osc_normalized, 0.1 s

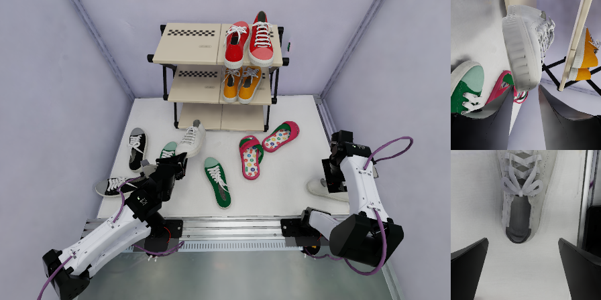R 160 -400 123, -2 -46 -89, -100 7 -1, 87. L 245 191 179, 94 -2 -34, 34 -8 94, 29. Camera -113 16 849, 50 1 -86, -1 -100 -1

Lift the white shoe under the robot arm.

[-0.004, -0.007, -0.012, 0.000, 0.001, -0.008, -1.00, 0.007, 0.002, -0.004, 0.001, -0.002, 0.007, 0.99]
